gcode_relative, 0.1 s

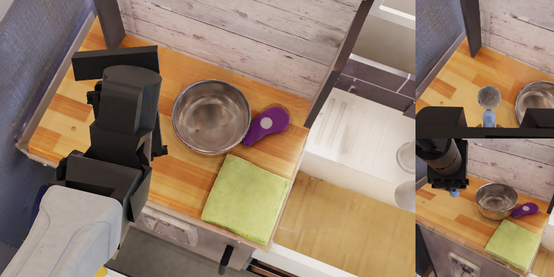R 337 79 90, 62 32 -72, 46 -89 -1, 18. Camera 147 -102 769, 30 12 -95, 37 -93 0

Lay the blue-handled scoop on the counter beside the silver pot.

G91 G1 X4.4 Y3.7 Z-8.7 A0.0 B-0.1 C0.1 S0.0
